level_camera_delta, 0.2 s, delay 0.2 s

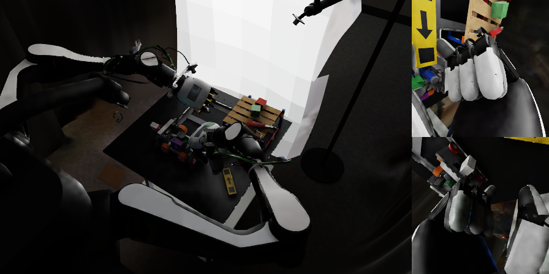R 13 809 564, -20 92 -34, 57 -17 -80, 39, tips 36 103 71, 37 39 76, 23 74 6, 39 72 -7, 54 70 -19. L -21 787 797, 1 100 1, 86 0 -51, 24, tips 36 -98 73, 36 -48 76, 19 -74 13, 34 -73 -1, 49 -73 -14. Camera 899, 0 77 64, 100 0 0

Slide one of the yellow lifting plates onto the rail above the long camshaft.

R500500500500500500506i500500500 L451515507499499500476t500500500i500500500l500500500
